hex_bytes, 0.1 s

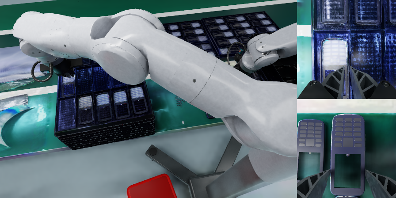R 388 725 592, -4 97 25, 98 0 17, 51. L -301 576 485, -4 97 26, 98 -1 18, 8. Camera 762, -1 83 56, 100 1 0

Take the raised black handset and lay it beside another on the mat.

7F67F57FF8008008008F48037CE8008297FC7FAE9A
